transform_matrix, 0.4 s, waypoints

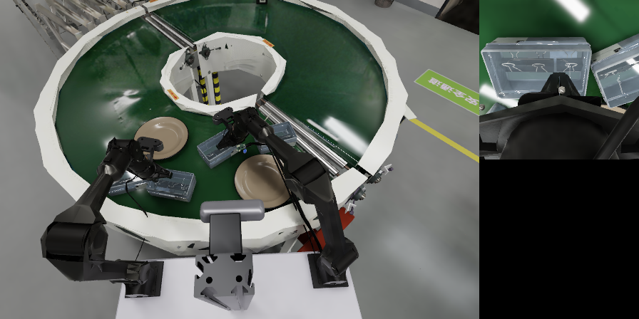R 447 -9 91, 29 22 -93, -56 83 2, 0. L 297 265 111, 16 -3 -99, 25 97 1, 0. Camera -128 -18 877, 54 -2 -84, -6 -100 -2
right matrix: -0.772 -0.564 0.292 0.447 -0.519 0.826 0.222 -0.009 -0.366 0.020 -0.930 0.091; gripper: 0.000
left matrix: -0.956 0.247 0.156 0.297 0.245 0.969 -0.031 0.265 -0.159 0.008 -0.987 0.111; gripper: 0.000

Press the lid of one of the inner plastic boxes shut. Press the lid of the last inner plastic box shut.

right matrix: -0.695 -0.551 0.462 0.424 -0.453 0.835 0.314 -0.030 -0.558 0.009 -0.830 0.168; gripper: 0.017
left matrix: -0.915 0.220 0.340 0.290 0.215 0.975 -0.050 0.267 -0.342 0.027 -0.939 0.160; gripper: 0.017
